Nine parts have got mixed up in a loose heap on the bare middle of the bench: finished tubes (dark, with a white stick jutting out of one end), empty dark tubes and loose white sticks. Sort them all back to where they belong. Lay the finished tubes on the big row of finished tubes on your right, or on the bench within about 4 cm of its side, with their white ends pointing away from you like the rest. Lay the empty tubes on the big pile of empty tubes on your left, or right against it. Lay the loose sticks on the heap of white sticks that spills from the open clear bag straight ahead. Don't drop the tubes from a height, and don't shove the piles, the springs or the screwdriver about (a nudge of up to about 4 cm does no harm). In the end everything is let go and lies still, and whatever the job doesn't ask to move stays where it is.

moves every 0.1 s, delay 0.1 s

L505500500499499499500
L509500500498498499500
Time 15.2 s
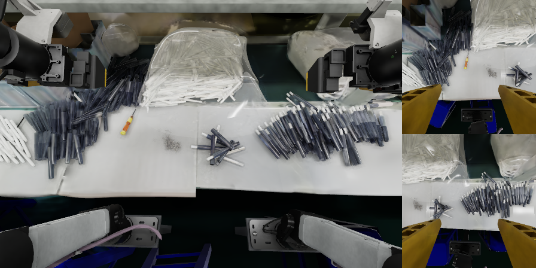C561 R566567317498588548600502500094 L432567321501588547600500497094

L531508500494494496490
L549514500490489494490
L568530500486481492484
L575544500482474492488
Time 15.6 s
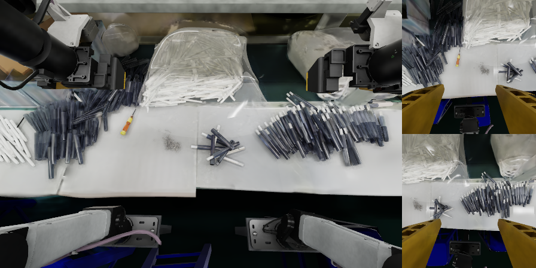C561 R566567317498588548600502500094 L449572320506593537600495497079

L580556499480469493483
L581561501480466494488
L582562500481465495483
L583562499481464496488
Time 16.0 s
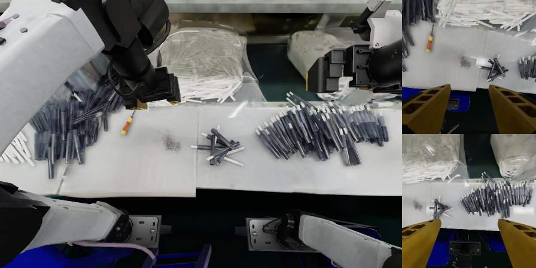C561 R566567317498588548600502500094 L479591320506599516597491520056

L584562497480465497483
L587559498480467496488
L577552500484471495488
L565549499487475495494
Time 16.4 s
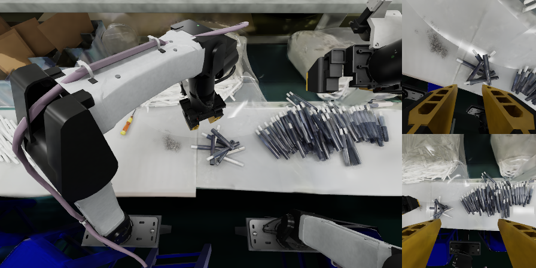C561 R566567317498588548600502500094 L505615320503600495588500548036

L541536498492482496500
L525525499495488497500
L513509499498493498500
L507504499498496499500
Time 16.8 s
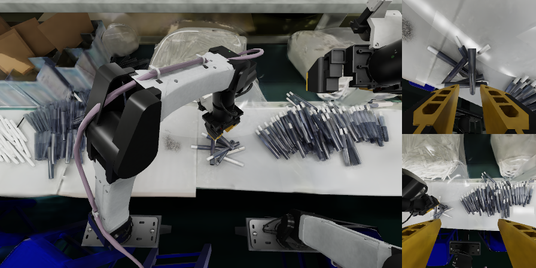C561 R566567317498588548600502500094 L514625320506599490580502560033

L506503499
L506503499
L506502499
L505501499
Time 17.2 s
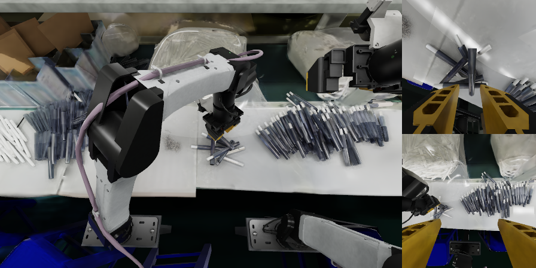C561 R566567317498588548600502500094 L515626320506599489579503561033

L505500500
L504499500
L503499501
hold
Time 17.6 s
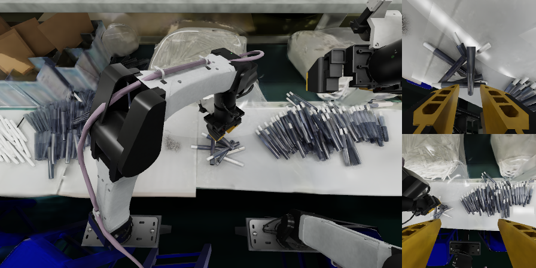C561 R566567317498588548600502500094 L516626319506599488579502561033

hold
hold
hold
L502507499
L504513498
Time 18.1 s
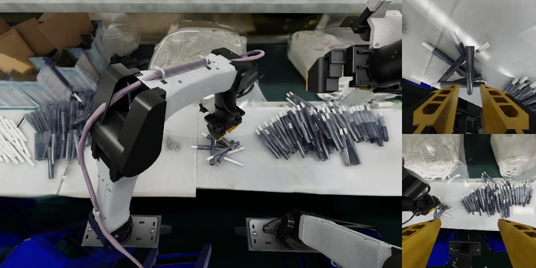C561 R566567317498588548600502500094 L517626320508599489579501561033

L503516496
L498518493
L495518493498500502500
L495518493498500502500
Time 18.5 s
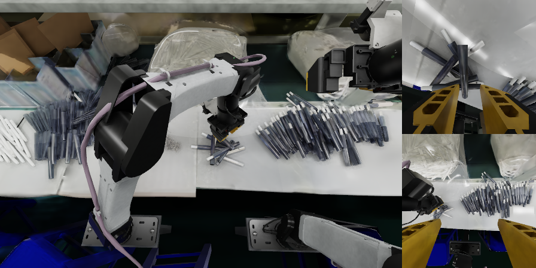C561 R566567317498588548600502500094 L519629320509599491579499561033

L495518493498500502500
L495518492497500502500
L494514493497500503500
L494510493497500503500
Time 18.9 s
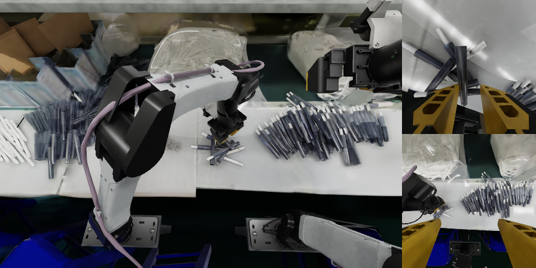C561 R566567317498588548600502500094 L519633320509599490579499561033

L494507494498500502500
L494506494
L494506494
L494505495
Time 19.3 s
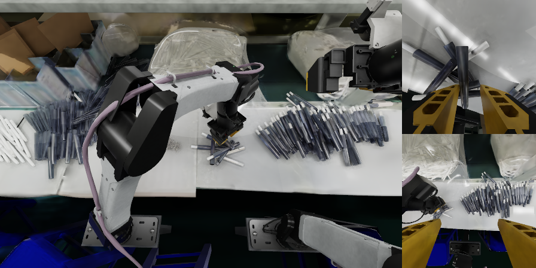C561 R566567317498588548600502500094 L518634319508599489579500561033

L496503496
L498501498
hold
hold
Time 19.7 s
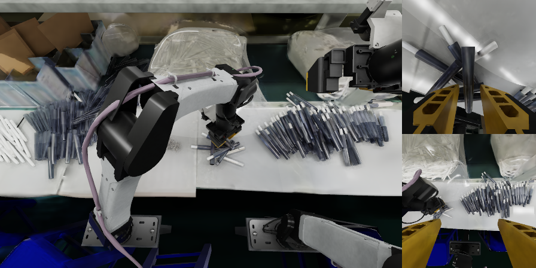C561 R566567317498588548600502500094 L517635318507599488579502561033

hold
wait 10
L500499500500500500467
L500499500500500500467
L500499501500500500488
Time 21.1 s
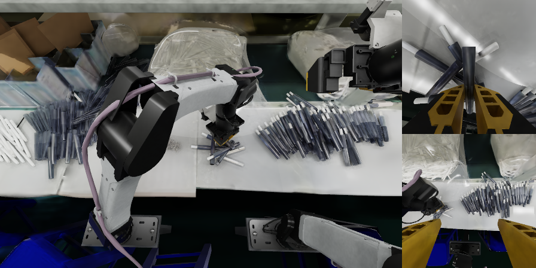C561 R566567317498588548600502500094 L517635318507599488579502561013

L500499501500500500488
L500499501500500500488
R498500500499498499500 L501496501
R496500499499496498500 L501492501
R486500498496485493492 L504477504
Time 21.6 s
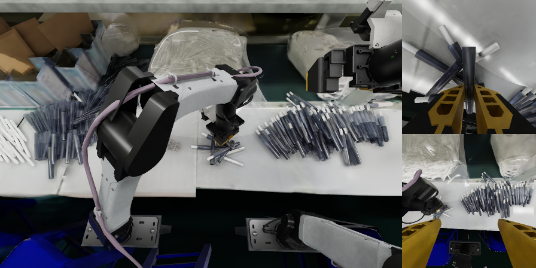C561 R566567317498588547600502501094 L517635318506599487579503561013

R476500497494474487492 L508462508
R465506497492460482487 L501456512504501497490
R461512497492451478490 L489460512505502498490
R458528495491445478485 L459473509506504500490
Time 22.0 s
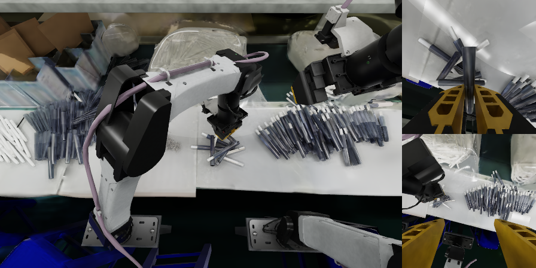C561 R554570315494593536592492537078 L517624318505599486580504561013

R458543494490442478490 L436480513509505500490
R458556494489440481486 L413489514510506502490
R457560495490439483490 L404496513510509505490
R456561494490438487485 L402501510510511507490
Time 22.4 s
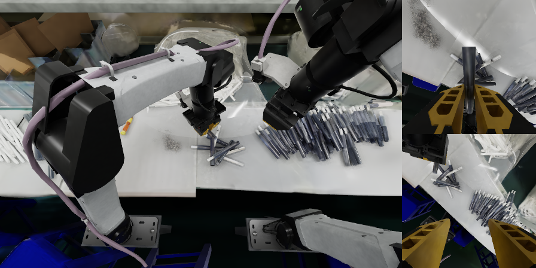C561 R538587312494598520550486585059 L494618320508600494580497560013

R455561492490436489489 L402502509510513507490
R455561492490436492485 L402501508510514508490
R455562491489436495490 L402500507509515508490
R462559491490446498491 L402501506508515509490
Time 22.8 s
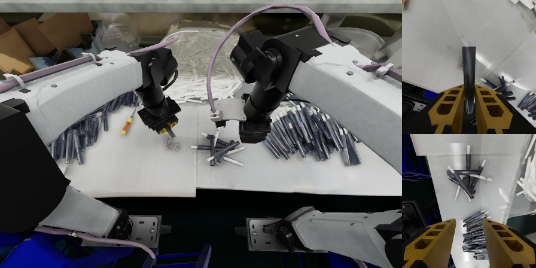C561 R523608311496600506487494599039 L463618322505600504583494555013

R468557491491455501495 L402502505508516509490
R480542492494470502500 L403502503507516509490
R489530493496482502500 L404502501506517509490
R494515494498490502500 L405502500505517509490
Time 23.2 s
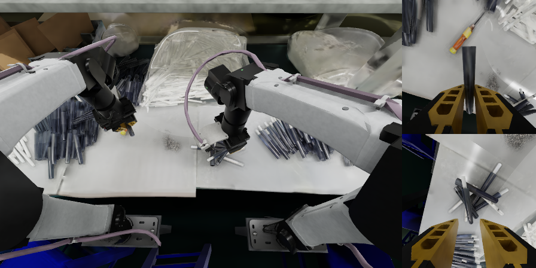C561 R516623310496600497453500588034 L431618324500599514586493550013

R495507496498495502500 L406502500505518509490
R495504496498497501500 L409506501504518508490
R495504497498498501500 L410509505504518507490
R495504497 L424520507504517505490
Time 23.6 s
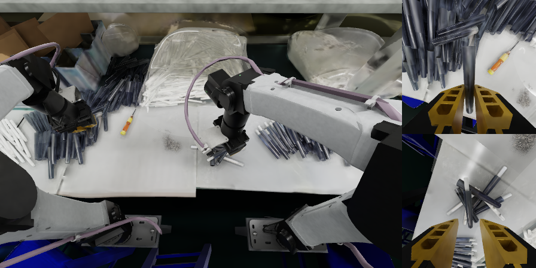C561 R516624309496600497451501587034 L400619323493598521591498542013

R496503498 L436530506504515504490
R496502498 L462531504502512502490
R497501499 L480526502501509500490
L492516501500506499490
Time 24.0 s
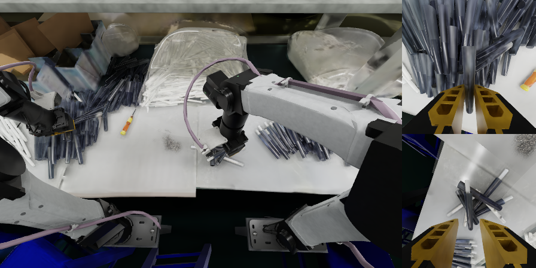C561 R515625308495600495450502586034 L384626325490596526594501533013

L497513498499504498490
L498513496498502498490
L497513496498501498490
L497512496498501498490
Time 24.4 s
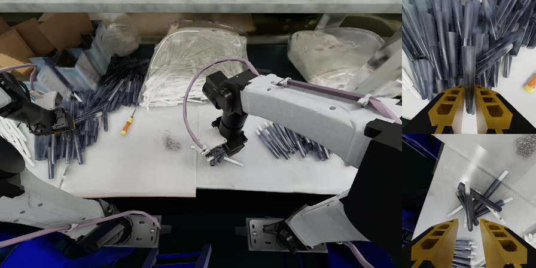C561 R515625308495600495449502586034 L384627326491596527595501530013

L497512496498500498490
L498510496
L499506498
L499502499
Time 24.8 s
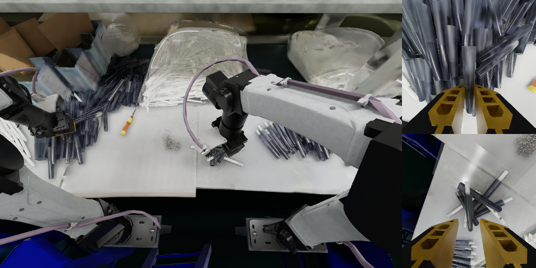C561 R515625308495600495449502586034 L383629325492596526595500530013

hold
hold
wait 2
R499508499500498500500 L500504501
R498517498500496500500 L500507500
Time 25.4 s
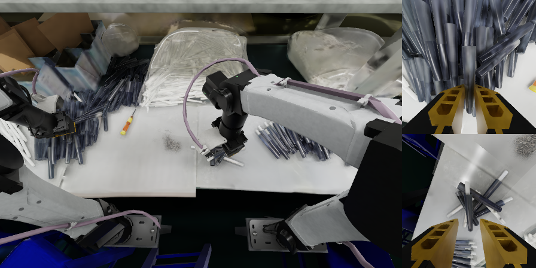C561 R515625309494600496449500586034 L383630325492596526595500530013

R500519496499496499500 L501510499499500499509
R502517494498497499500 L502512498
R502513496 L501508499500500499514
R502512496 L502504499500500500510
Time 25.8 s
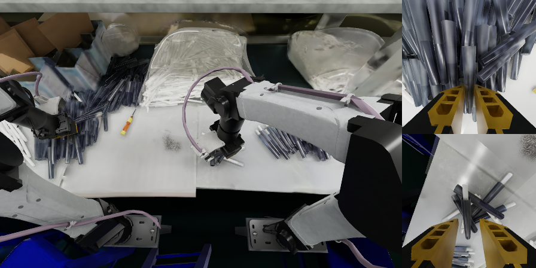C561 R514631309494600496447500584034 L383633325492596526595499530019

R502513496 L501499499
R502513496 L501495498
R501509496 L502482496
R502505496 L502468494
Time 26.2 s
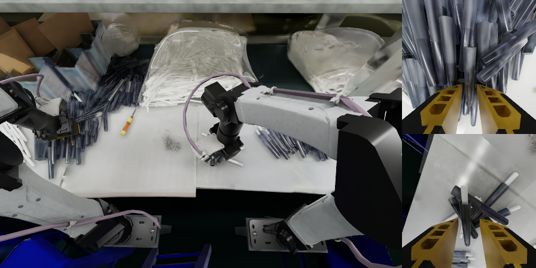C561 R514634309494600496446500584034 L384633324494597524595498530024

R501502497 L499463497
R502502497 L494459505505500505500
R502502497 L493467507506500505500
R502502497 L495475506505500504500
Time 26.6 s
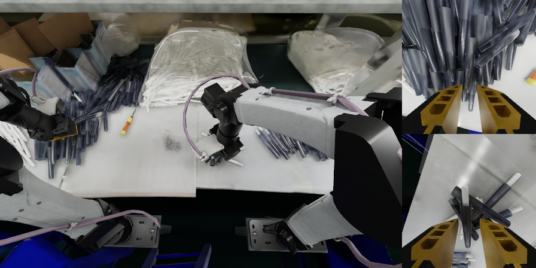C561 R514635308495600496446501584034 L385628322495597522595498530024

R501501498 L496480505504500503500
L496481505504501504500
L495481506504501504500
L495481506504500504500
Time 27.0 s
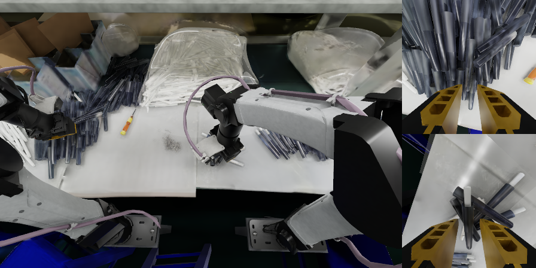C561 R514635308495600495446501584034 L385627322495597523595498530024

L496483505503500503500
L498489502
L499496501
hold
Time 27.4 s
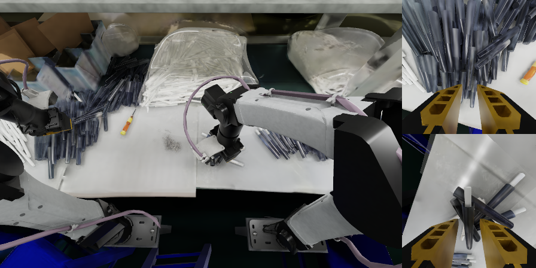C561 R514635308495600495446501584034 L384623323493596526595499530024

hold
hold
R500499500500500500466
R500499500500500500466
R500499500500500500489
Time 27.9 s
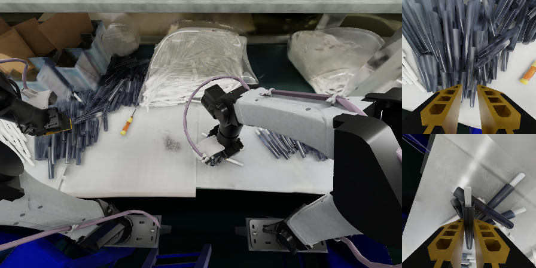C561 R514635308495600495446501584012 L384623323493596526595499530024

R500499500500500500489
R500499500500500500489
R500496500 L504498499
R500493500 L507495499
R501478502501502500490 L527494497498502500500
R503463504501504500490 L545493496498503501500
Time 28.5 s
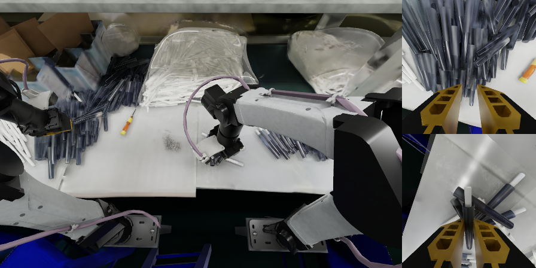C561 R515635306497600492446505584012 L385622322494597525596499530024

R513455516503517501490 L571497493496505501500
R523454525505529501490 L585504487493504500500
R543467530503546498490 L590507484491503500505
R554480532502557496490 L588507483491501500505
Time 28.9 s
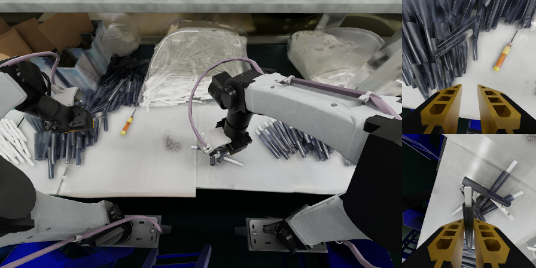C561 R523624309497600491465507593012 L412619322497597522598499517025

R561487533502564494490 L586507483491499501500
R564489533501566492490 L584508482491498501500
R566491533500567491490 L583509482492497502500
R567495532499567491490 L582509482492497502500
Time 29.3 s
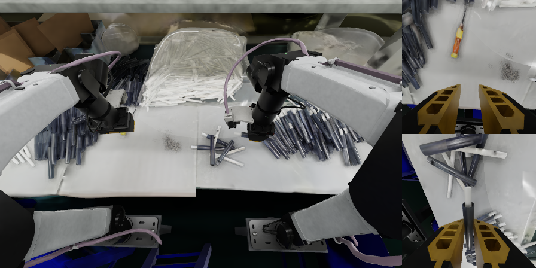C561 R543621319496600492530509595012 L444619319500599514600499507028

R568498530499568490490 L581508483493496502505
R568497530499568489490 L581507488493496502505
R561505527500561490490 L583505492494496502500
R555513523500555490490 L584505492494497502500
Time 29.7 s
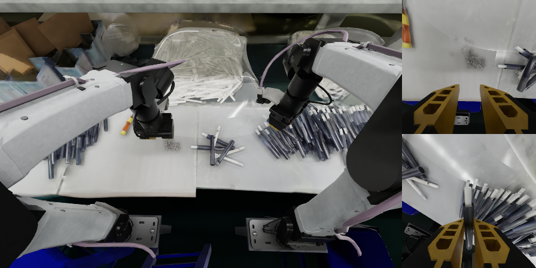C561 R563622327498600491583507556012 L474619314500600506600499500032

R538518515500539492490 L582506491494498502500
R526519513501527493490 L581508490494498501500
R516510509501515495490 L564516491495498501500
R512505504500510496490 L547525491496497501500
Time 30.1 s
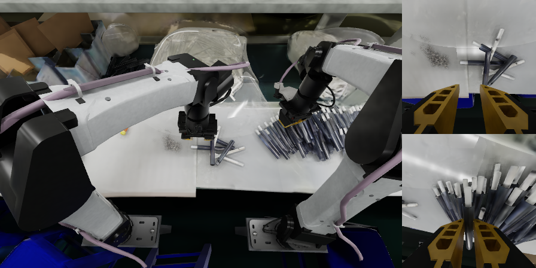C561 R570628331499600490596504529012 L501619312501600502600499496032

R510503502500507497490 L523527493496497502500
R510501503501505497490 L511524495497497501500
R509501503501504497490 L505517497
R509501502500504497490 L502513495
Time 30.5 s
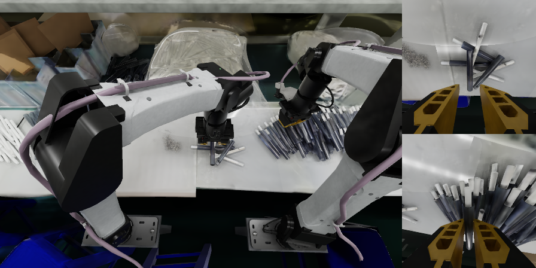C561 R571628331499600491596503526012 L507624312502600501600498499032

R508501501500504497490 L499513493498499503500
R506501501500502498490 L499514494498499503500
R503500502 L499514494498500503500
R501499502 L499514493497500504500
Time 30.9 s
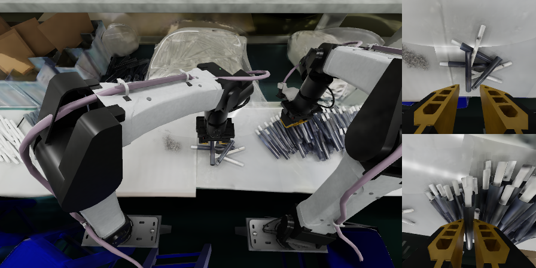C561 R573629331501600490597501523012 L508624312502600501600498499032

R500499502 L498513492497500504500
R500499502 L498509494498500503500
R500499502 L498504497
R500499502
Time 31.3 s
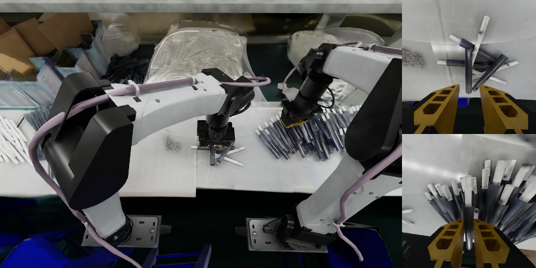C561 R573629331501599490597501523012 L507627310499600499600501499033

R500499502
R500499502
hold
hold
hold
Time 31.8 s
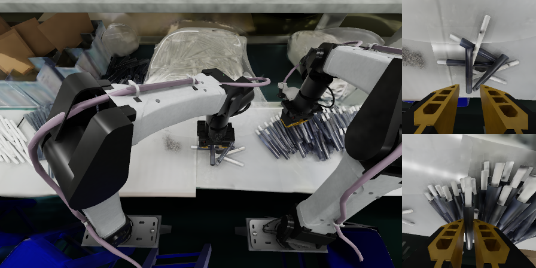C561 R573629331501600490597501523012 L507627310499600499600501499033

R500503500 L499508502
R499507500 L499517503
R499510499500500500514 L498519502
R499512496 L497515501
R498511492497500501508 L497510501
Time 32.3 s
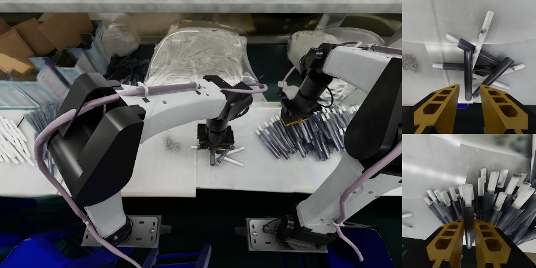C561 R573630334502600495597499523024 L507633310499600498600501499033

R497510489495500501500 L498509502
R497506489496500501500 L498510502
R498503490496500501500 L498511502
R497489490496500501500 L498507502
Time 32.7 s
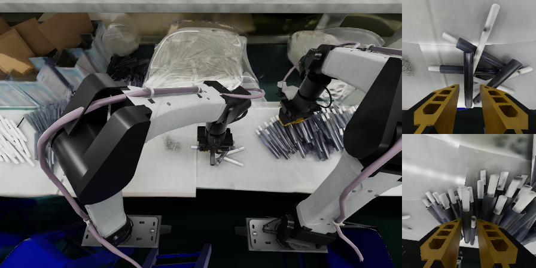C561 R573631334502600494597500523023 L507636310499600499600501499033

R497475492497500501500 L498503502
R498472497 L499500503
R499474502 L499500503
R498482499 L499500503
